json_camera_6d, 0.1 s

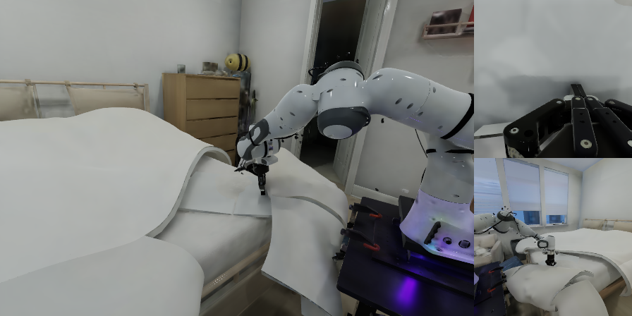R 128 170 1130, 10 94 33, 15 -34 93, 0. Camera 561, 6 -95 -32
{"arm": {"position": [0.128, 0.170, 1.130], "rotation": [-0.983, 0.045, 0.179, 0.153, -0.344, 0.927], "gripper": 0.000}}

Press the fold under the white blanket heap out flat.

{"arm": {"position": [0.126, 0.164, 1.129], "rotation": [-0.983, 0.041, 0.181, 0.157, -0.333, 0.930], "gripper": 0.000}}
